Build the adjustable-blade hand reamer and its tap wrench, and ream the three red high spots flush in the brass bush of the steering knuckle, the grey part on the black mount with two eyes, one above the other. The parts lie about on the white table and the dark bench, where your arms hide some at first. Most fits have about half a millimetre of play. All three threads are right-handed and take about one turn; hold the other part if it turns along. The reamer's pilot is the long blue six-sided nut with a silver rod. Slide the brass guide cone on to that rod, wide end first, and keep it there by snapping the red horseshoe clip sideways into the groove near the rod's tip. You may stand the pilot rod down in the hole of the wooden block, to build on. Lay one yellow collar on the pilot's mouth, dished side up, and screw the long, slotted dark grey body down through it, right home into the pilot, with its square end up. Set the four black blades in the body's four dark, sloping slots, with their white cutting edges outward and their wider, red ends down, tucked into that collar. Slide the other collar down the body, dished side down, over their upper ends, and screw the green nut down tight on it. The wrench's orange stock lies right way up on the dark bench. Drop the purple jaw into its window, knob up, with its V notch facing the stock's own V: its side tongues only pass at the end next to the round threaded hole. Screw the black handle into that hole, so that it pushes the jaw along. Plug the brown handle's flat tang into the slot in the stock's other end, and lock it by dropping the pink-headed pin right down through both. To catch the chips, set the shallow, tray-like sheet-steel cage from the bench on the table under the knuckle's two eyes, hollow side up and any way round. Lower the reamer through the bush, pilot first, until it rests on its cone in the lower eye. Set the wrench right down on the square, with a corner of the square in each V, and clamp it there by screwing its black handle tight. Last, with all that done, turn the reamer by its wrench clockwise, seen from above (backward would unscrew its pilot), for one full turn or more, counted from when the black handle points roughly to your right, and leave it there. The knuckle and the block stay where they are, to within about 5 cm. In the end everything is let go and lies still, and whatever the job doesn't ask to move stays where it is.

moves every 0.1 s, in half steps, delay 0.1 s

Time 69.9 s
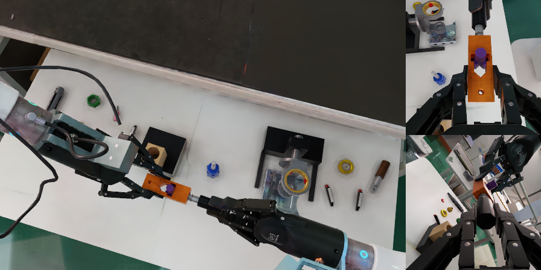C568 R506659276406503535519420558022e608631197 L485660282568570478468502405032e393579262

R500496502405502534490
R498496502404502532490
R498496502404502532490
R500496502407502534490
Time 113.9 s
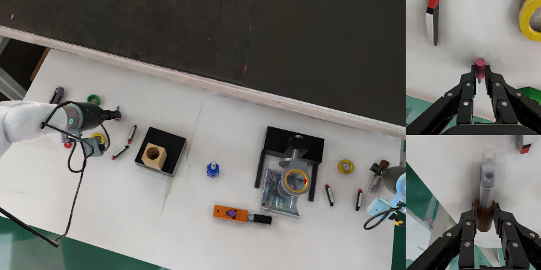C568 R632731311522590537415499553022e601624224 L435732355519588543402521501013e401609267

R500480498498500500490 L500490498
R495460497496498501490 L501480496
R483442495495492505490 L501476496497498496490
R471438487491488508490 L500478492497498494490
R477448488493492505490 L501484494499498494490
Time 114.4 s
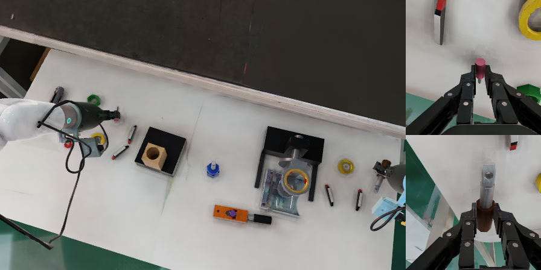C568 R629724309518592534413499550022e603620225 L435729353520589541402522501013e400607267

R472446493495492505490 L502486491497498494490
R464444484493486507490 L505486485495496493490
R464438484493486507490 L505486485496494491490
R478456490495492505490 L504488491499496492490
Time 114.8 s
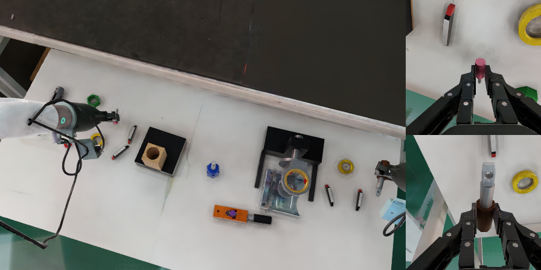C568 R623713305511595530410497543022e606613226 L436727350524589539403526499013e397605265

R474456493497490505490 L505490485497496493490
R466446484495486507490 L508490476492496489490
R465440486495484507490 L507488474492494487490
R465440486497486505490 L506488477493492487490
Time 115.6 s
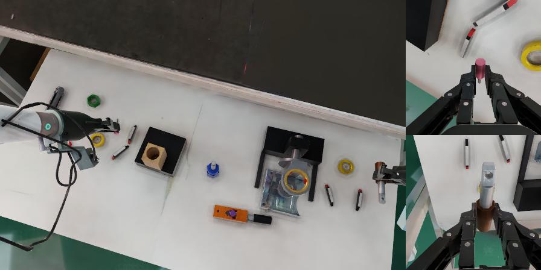C568 R609692298497597524404491525022e609599226 L438723340534588533409540490013e390605260

R468450482499484504490 L509488474493494487490
R464442482499484504490e507452493 L506490468493494487490
R454450484499482506490e505452495 L506488468493494487490
R445454488499478506490 L510486468493494485490
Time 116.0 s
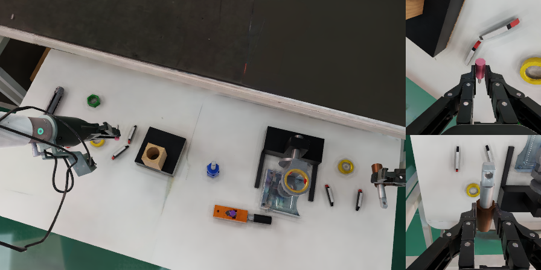C568 R602683294491597522402488515022e610593225 L440722334540586530413546485013e387605257

R445464488499478506490 L509488472493494487490
R439484489497476507490 L507490474493494487490
R431496489497474507490 L509488472493494487490
R428500487497476507490e492480510 L505490473494494489490
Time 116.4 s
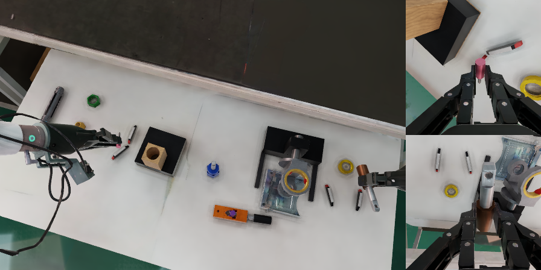C568 R591677292483597518401483499022e609588226 L442719328548583528418553480013e384606253

R428500487497474505490e492480512 L509488470493494487490
R428496493499472504490 L510486466491492483490
R438498495499476504490 L507488470493494487490
R439502489499476504490 L507488472493494487490
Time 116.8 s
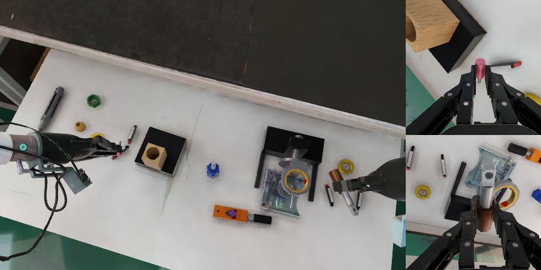C568 R577677289477596513404479482022e607586229 L444717320554580525424560473013e381606249

R430502487499474506490e487484515 L512488467493494485490
R430500487499474506490e487478515 L511490470493494487490
R433496492501474506490 L514492467493492487490
R427498491501472506490 L524492463491492483490
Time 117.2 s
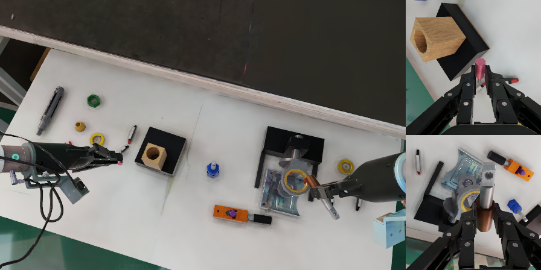C568 R564678287471595508410475465022e605584232 L447715313561576524431565468013e378607245

R443502490499478504490 L515496471493494487490
R441502489501476504490e479482520 L520498474493496487490
R432502486501472504490e478478523 L526500467491496485490
R435496492501474504490 L527500469492496487490
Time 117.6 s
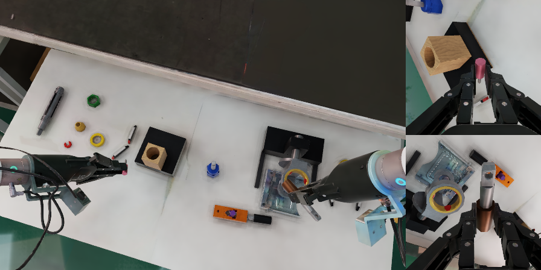C568 R552678284467594502418472450022e601583236 L451715306567571522439570462013e376609241

R435498492503474504490 L531500468492494487490
R430502487503472506490 L538502462491494483490
R443502488503478504490 L525504471493496487490
R443502490503478504490e475482519 L523502473492496489490
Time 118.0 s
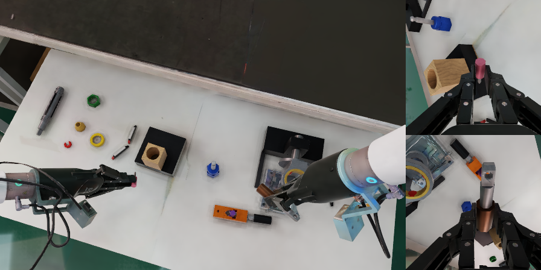C568 R539678282464593497429471435022e596582241 L458716298573565519447572455013e376611239

R433502488503472506490e470482522 L529500472492496489490
R437496491503476506490 L529502470492498489490
R437500491505476505490 L529502472492496489490
R431504489507472505490 L533502467492496487490e501522484
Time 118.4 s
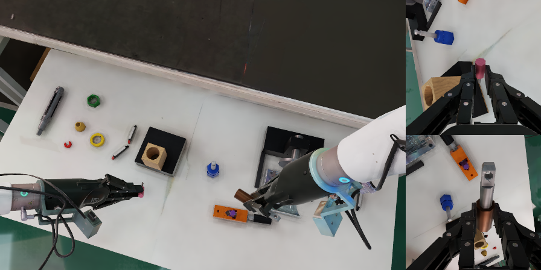C568 R527678280462592493443471424022e591580245 L463716291578561517454573450013e376614237

R439506487505474505490 L529504470492498489490e501522486
R448524494505478503490 L530504466492498489490
R447544500507480503490e475518519 L535506461490496490490
R459538498507484503490e482514514 L531504468492498491490
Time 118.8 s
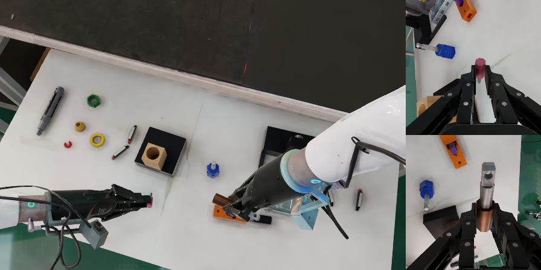C568 R516681280460591491457473414022e586583249 L470717284582555515461573445013e377618235

R467542498505488503490 L526502477495498493490
R469556506507488503490 L526502475492498491490
R468568504507488503490 L531504468490498492490
R478546500504492501490 L519502482495498495490
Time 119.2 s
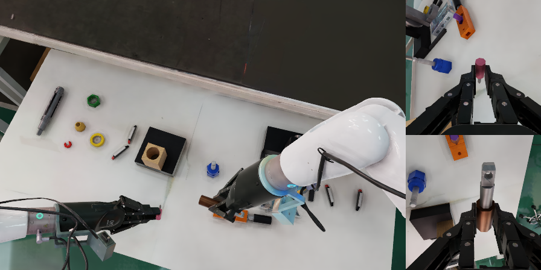C568 R509691281459591492466476409022e583588251 L476717277585551513465572440013e377621233

R478546500506492501490 L521502480495500495490
R469556508509490502490 L526504475493500493490
R468564502508490500490 L531504468490498492490
R468564502508490500490 L527504469491498494490
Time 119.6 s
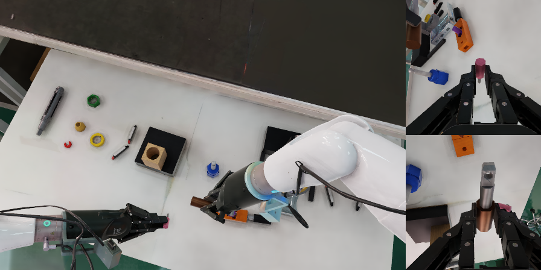C568 R504701282458591494471481406022e581595252 L481718271587548510469571436013e378624233

R466564504511488502490e484556501 L527504470493500495490
R466568504511490502490e484558499 L526504475493500495490
R476544501506494501490 L517504483495500497490
R475538499508494500490 L514502487495500497490
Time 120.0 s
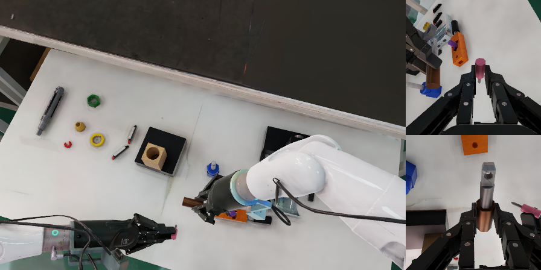C568 R498714284458591498477487403022e578605253 L486718265589545508471568433013e379627232

R474540505510494500490 L514502487
R477542498508492500490 L512502486495500497490
R480534500506494501490 L510502490
R482528499506496501490 L509502492
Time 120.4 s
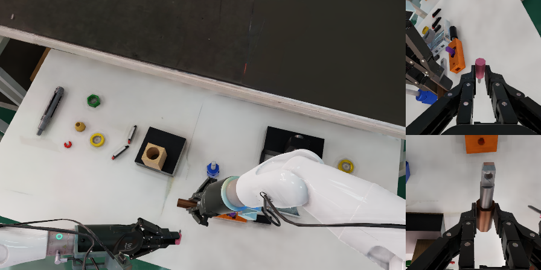C568 R494721285458591502481493402022e576609252 L488719262590544506472567431013e380628231

R487516498 L506502497
R489512498e495520495 L504502497498500498490
R490512500502498500490e495522495 L506502497
R491516498504496499490 L507502495
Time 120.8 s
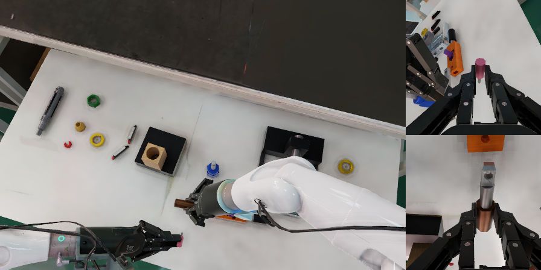C568 R492725286457590504482496402022e575613252 L490719261590543506472567431013e380629231

R491514498 L507500495498498498490
R488514500 L505502495
R490514500504498501490 L506502497498500498490
R492510500 L506500501
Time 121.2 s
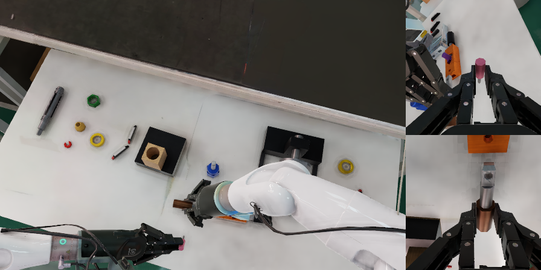C568 R491728286457590505483498401022e574616251 L491719259590542505473566430013e380629231

R497504496
hold
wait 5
R502504500500500500508
R504508499
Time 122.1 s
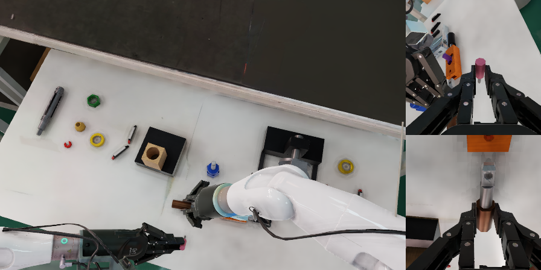C568 R490728286457590506484499401022e574617251 L491719259591542505474566429013e381630231

R508512499
R508512500
R509512502
R508510500
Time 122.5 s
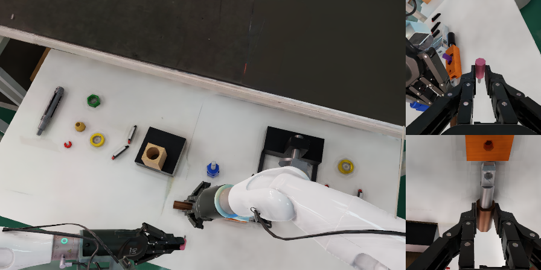C568 R492730285457590506484499401022e575618250 L491719259591542505474566429013e381630231

R504506499
R502504500
R502504500
R502504500
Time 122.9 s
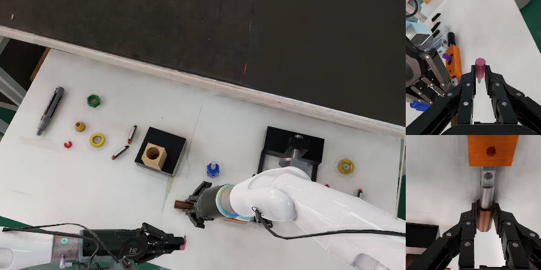C568 R492731286457590506484499401022e575618250 L491719259591542505474566429013e381630231

R504504499
R504504499
R502504498
R502504498
R504504499
R504504499
R504502497
R504502497
R504504499
R504502499
R504502499
R504502499
R506502499
R508502499
R508502499
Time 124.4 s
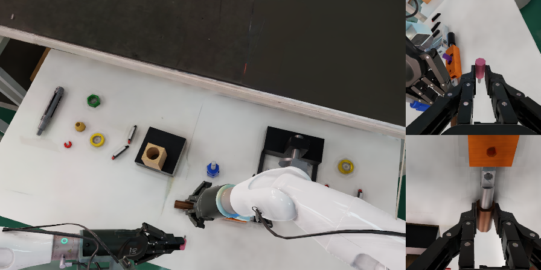C568 R492731286457590506484499401022e575618250 L491719259591542505474566429013e381630231

R508502499
R509502496
R509502496
R509502496
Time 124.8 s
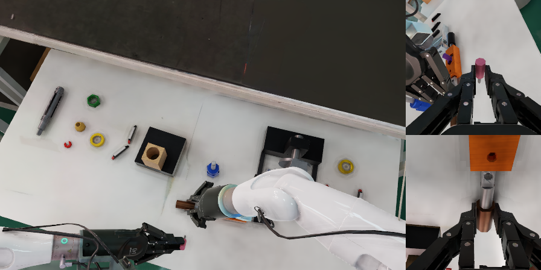C568 R493731286457590507483499401022e576618249 L491719259591542505474566429013e381630231

R506502497
R504502497
R504502497
R504502497
R504502497
R504502497
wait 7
R506502497
R509502496
R515502495
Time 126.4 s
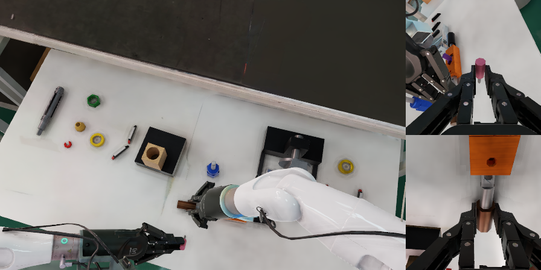C568 R494731286457590507484499401022e577618249 L491719259591542505474566429013e381630231

R518500497
R512500498
R510500498
R511500496
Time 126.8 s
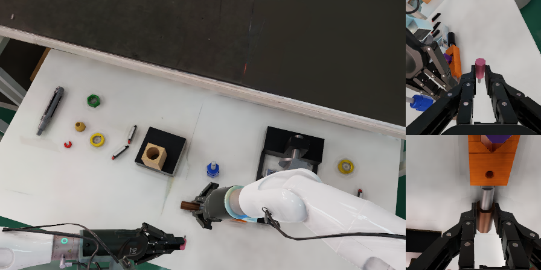C568 R497731285457590506484499401022e578618248 L491719259591542505474566429013e381630231

R510500498
R508500499
R508498499
R506498499
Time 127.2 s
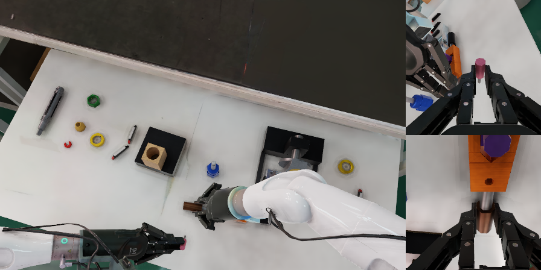C568 R499731285457590506484499401022e580618248 L491719259591542505474566429013e381630231

hold
hold
hold
R500500500500500500516
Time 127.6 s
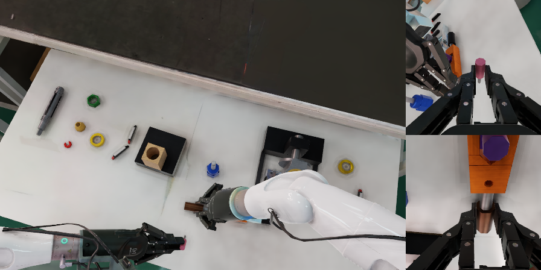C568 R499731285457590506483499401022e580618247 L491719259591542505474566429013e381630231

R500500500500500500516
R498500502500500500512
R499498504
R496498503
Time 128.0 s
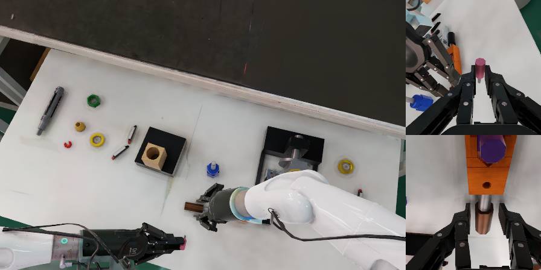C568 R500732284457590506484499401037e580618247 L491719259591542505474566429013e381630231

R496498503
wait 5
R506482499498500500500
R516466497494500503500
R519450494493502505519
R524446487489506506519
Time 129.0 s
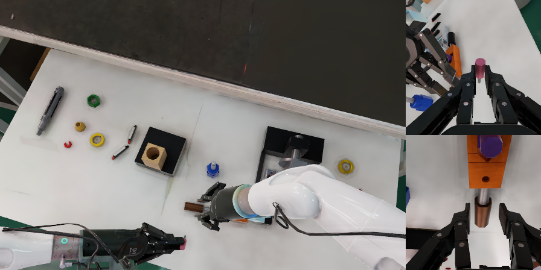C568 R501727283456590503484496401040e582616247 L491719259591542505474566429013e381630231

R521446470484506513513
R518448458481510518500
R517464462482510514500
R515464459482510514500 L510488510489496498490
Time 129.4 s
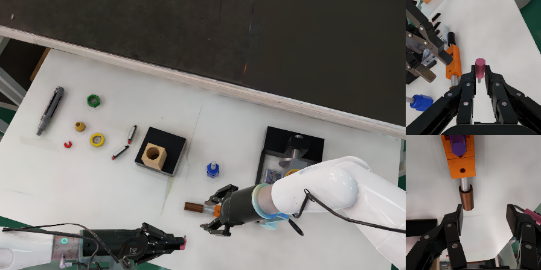C568 R505717277448586496481484403056e589612243 L491719259591542505474566429013e381630231

R511456451481512518500 L522476520479492496490
R513466461485510515500 L520476521485494495490
R513466461485510515500 L522478520483496495490
R513456453483510517500 L527472523477492494490
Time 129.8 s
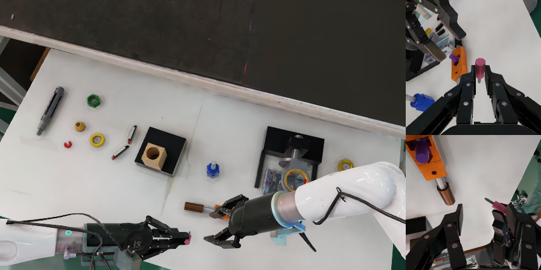C568 R507709269439579490477470407056e596613238 L495715262592540504479557420013e382629234

R516460454483510517500 L527468525480494494490
R519472472485518517500 L530472527475492495490
R523480483487524519500 L537468536469490496490
R534502510491532516500 L540486539467486498490
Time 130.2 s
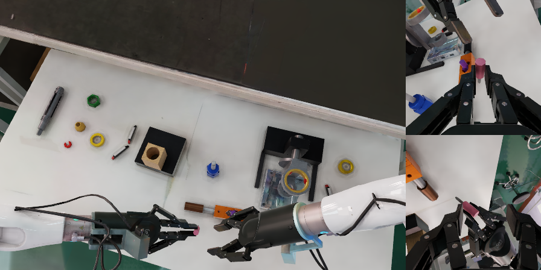C568 R509702261428569488474458413056e602614230 L501709268593537502486540410013e385629240

R539520533494538511500 L540506539468486502490
R539530544498540509500 L540520537467484506490
R537530544500540510500e520534431 L541524543469484506490
R536530542500538510500e514534434 L537528534472486505490
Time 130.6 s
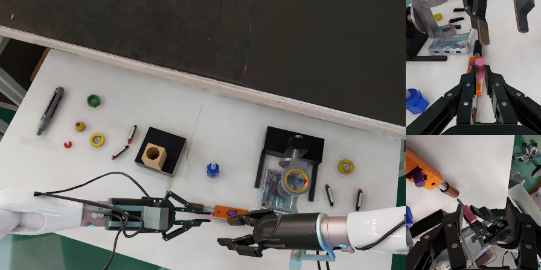C568 R516705268422562506457453423056e608619217 L510710276592540503496516401013e390629246

R538532538498538509500 L530530531476486504490
R538530540498538509500 L516526519486490503490
R536528540500534508500 L506520509
R525522526499524506500 L501514504
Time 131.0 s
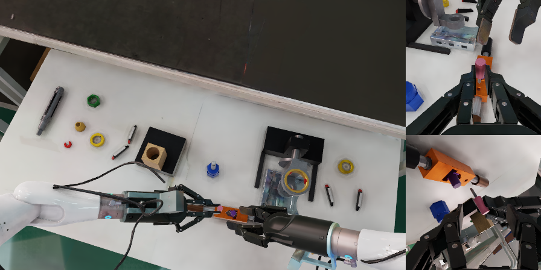C568 R523711277422557527442450436056e610625206 L515715281591542504504502400013e395631251

R520518519499520504500
R519514523499518504500
R518512519499516504500
R516510517501514504500e492522477
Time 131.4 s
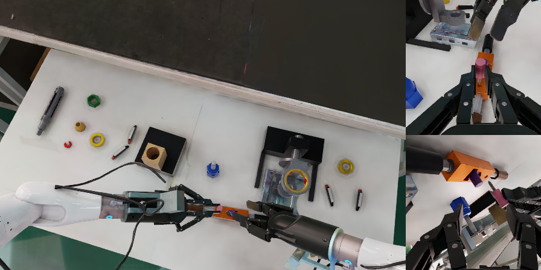C568 R528714282425554537435447445056e609628201 L515716281590543504504502400013e396632251

R511510514501512504500e492522479
R505510503498506502500
R503506504498506502500
R507504513500508502500
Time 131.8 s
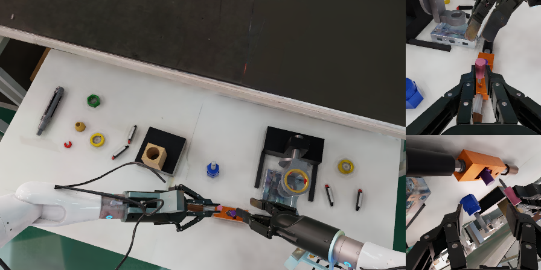C568 R530716284426553542432446450056e608631198 L515716281590542505504502400013e396632251

R508506511500508502500
R508504511500508502500
R505504507500506502500
Re494512491
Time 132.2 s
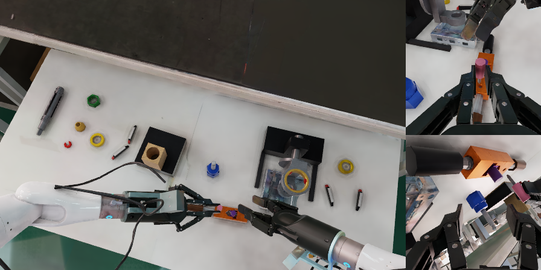C568 R531717286428552546430445453056e608632197 L515716281590542505504502400013e396632251

Re495510493
hold
hold
hold
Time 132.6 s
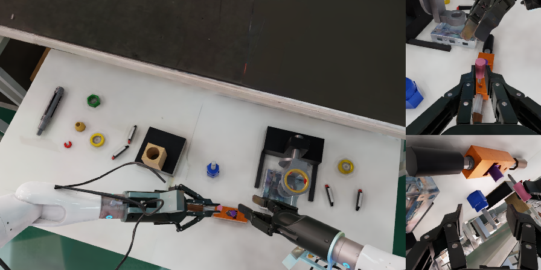C568 R531717287428552547430445454056e607633196 L515716281590542505504502400013e396632251

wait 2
L500504498
L499510496
L499512496
L500512498
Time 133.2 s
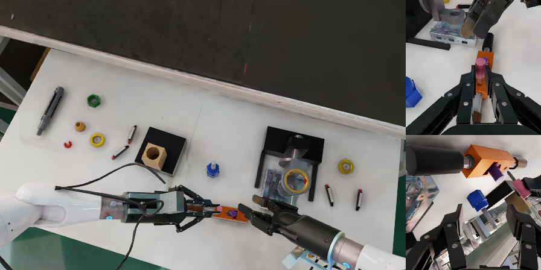C568 R531717287428551547430445454056e607633196 L515718281590542505504502400013e396633250

L500510500
L502510500
L502508500
L500506500
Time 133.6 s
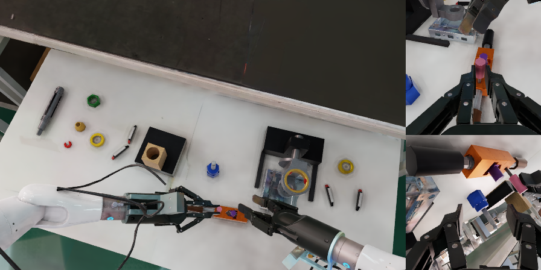C568 R531717287428552547430445454056e607634196 L515720281590542505504502400013e398635250

hold
hold
hold
hold
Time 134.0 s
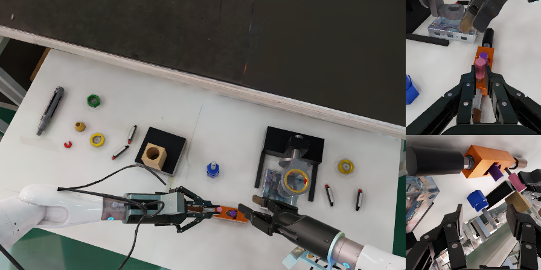C568 R531717287428552547430445454056e607634196 L515720281590542505504502400013e398635250

L500506500
L500512500
L500512500
L500512500
L500514500
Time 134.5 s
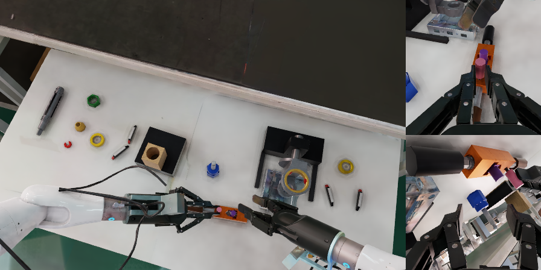C568 R531717287428552547430445454056e607634196 L515722281590542505504502400013e400637250

L502508500
hold
hold
hold
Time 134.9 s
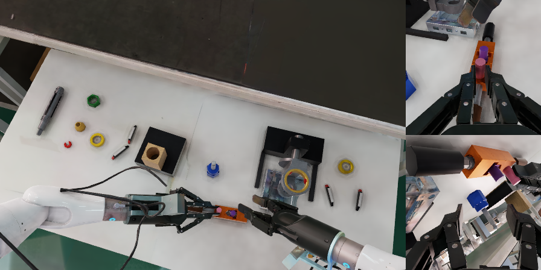C568 R531717287428552547430445454056e607634196 L515724281590542505504502400013e401638250

L500500500500500502516
L500500500500500502516
L498500500500500500513
L498504498
hold
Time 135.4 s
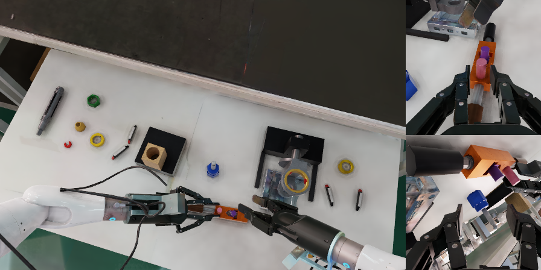C568 R531717287428552547430445454056e607634196 L515724281590543505504502400027e400638250

hold
hold
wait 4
R485478495500500510509 L484492501
R468458490502500520509 L469486500
